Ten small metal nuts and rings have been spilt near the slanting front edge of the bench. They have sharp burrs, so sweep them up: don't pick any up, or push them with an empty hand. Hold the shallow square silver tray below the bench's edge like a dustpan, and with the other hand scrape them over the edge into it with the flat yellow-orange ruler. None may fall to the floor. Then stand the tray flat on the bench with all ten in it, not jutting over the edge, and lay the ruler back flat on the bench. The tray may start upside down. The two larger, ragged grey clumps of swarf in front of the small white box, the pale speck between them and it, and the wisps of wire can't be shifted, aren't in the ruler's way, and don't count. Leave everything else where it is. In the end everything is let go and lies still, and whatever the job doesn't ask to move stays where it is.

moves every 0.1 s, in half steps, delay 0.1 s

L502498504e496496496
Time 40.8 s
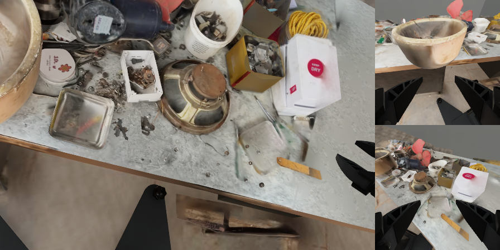C558 R646617304457558569586502551080e658585183 L443647270518558580597502477080e492630174

L509494517502504502500e485488487
L524492532502510504500e470474474
L541494541500514502500e456462465
L561502543498516498500e447450458
L577514540494518494500e441438458
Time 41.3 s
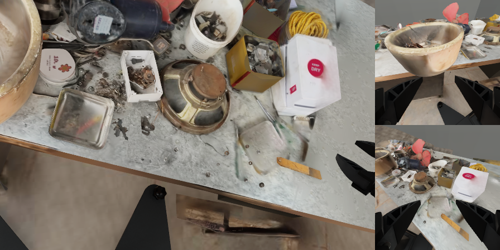C558 R646617304457558569586502551080e658585183 L448644278521555580596504472080e486624169

L592530529489518489500e435432463
L603544516485514485500e436428469
L606556498481512481500e442430476
L602562481475510480500e447434486
L586560472475506484500e454444493
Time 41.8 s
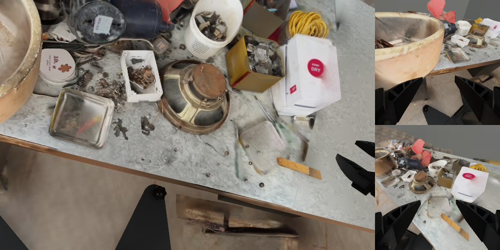C558 R646617304457558569586502551080e658585183 L471652284537559572592488462080e471609161

L568548471481504489500e466456498
L544532477487502491500e480472499
L519514487494502496500e492488499
L504504496
L502500498
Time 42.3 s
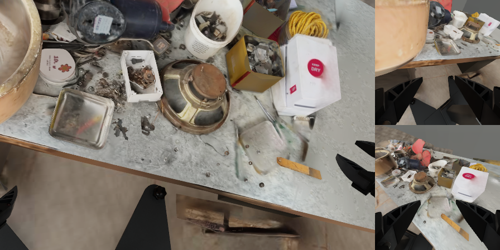C558 R646617304457558569586502551080e658585183 L483660280543563564590476463080e465601161

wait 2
L502500502e498502502
L507500513502498498500e498508506
L516500527504496498500e497516512
L523498542508494497500e497526518
L532494555511492493500e496532526
L539492563511492491500e496538532
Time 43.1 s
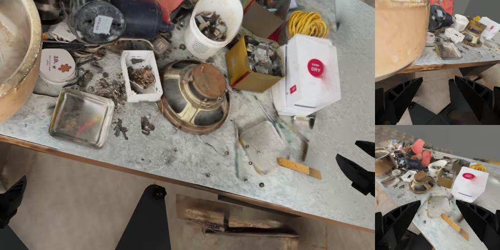C558 R646617304457558569586502551080e658585183 L486661286542560568591476466080e464604164

L545490569511490493500e495542540
L553488574511490493500e493544546
L563484575511492491500e492544552
L565482575511490491500e492544558
L569484569509490493500e491542564
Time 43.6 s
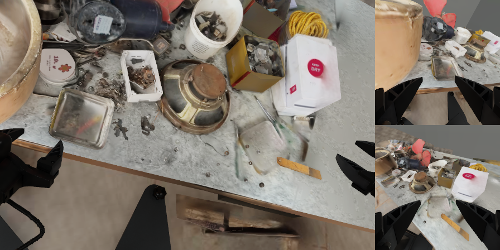C558 R646617304457558569586502551080e658585183 L499659303538551577592472473080e463615175

L574486562504494496500e491538570
L574486558502494498500e488534575
L573486549500496500500e488528577
L571490539500498502500e488522577
L566496529497498508500e488516577
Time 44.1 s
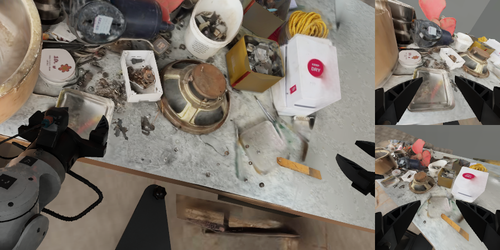C558 R646617304457558569586502551080e658585183 L516657317533550580593470480080e461623192

L559500520495498512500e488510577
L551502512497498514500e486504575
L540506505497498516500e487498571
L530510498495500518500e487494565
L518510497497500520500e489490561
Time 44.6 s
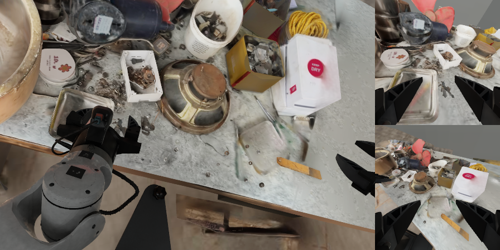C558 R646617304457558569586502551080e658585183 L528660319524557578597480485080e458625210

L508510497497500520500e490488555
L502510494497500518500e490488547
L496508496499498518500e493488540
L494506496499498516500e496490534
L496504498499500510500e496492524
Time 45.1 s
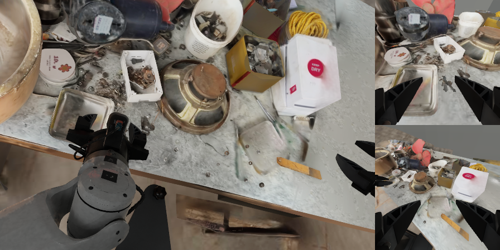C558 R646617304457558569586502551080e658585183 L529663317512563576599496487080e456622221

L498502500500500506500e497494514
L496502500e500498506
hold
hold
hold
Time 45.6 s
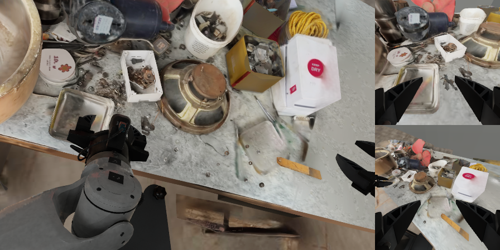C558 R646617304457558569586502551080e659584183 L529663317510564576599500487080e455621224

hold
R506504502500498498500e504496504
R519512509498494494500e517486515
R537526517497488486500e532474532
R550540524495482480500e544462549
R560556528492476475500e551456566
R566570529488468473500e554454584
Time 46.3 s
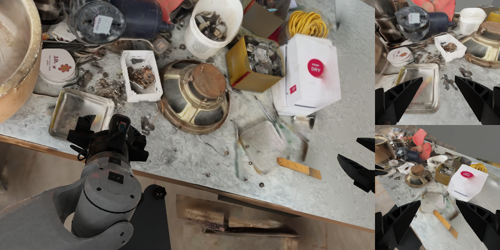C558 R655623308457564564579493560080e665579191 L529663317510564576599500487080e455621224

R566582525484462471500e551458598
R565594519480460468500e544464608
R559602510476456470500e536474613
R554604500474454474500e526484614
R551600492474456476500e516494607
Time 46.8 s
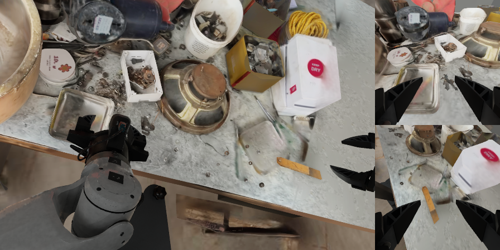C558 R671646312458583536548486587080e676570215 L529663317510564576599500487080e455621224

R545590483474460478500e507504595
R536576481477466482500e502510578
R525556484483474489500e498510558
R515534487488484493500e497508536
R506514494494494498500e499504516
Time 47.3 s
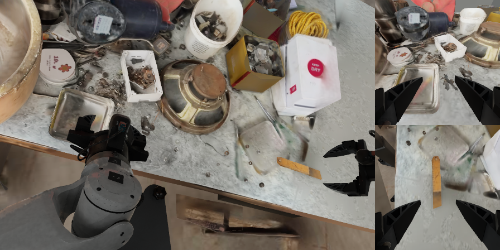C558 R680664308466594508518498598080e678571235 L529663317510564576599500487080e455621224

R500504498
hold
hold
hold
R496510500500500500490 L500506504500500500484
R496516500500500500490 L500512506500500500484
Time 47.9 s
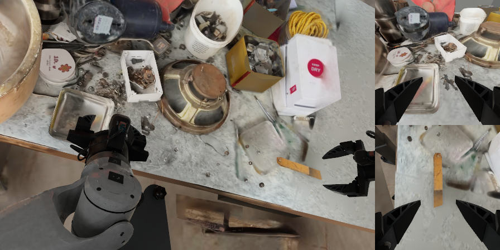C558 R681666308466594506516500599078e678571237 L529664317510564576599500487077e455621224

R496514500500500500494 L500510504500500500491
R496512502500500500489 L502510504500500500484
R496512502500500500490 L502512504500500498484
R496514502500500500494 L502512504500500498491
R498512502500500500489 L500512504500500500483
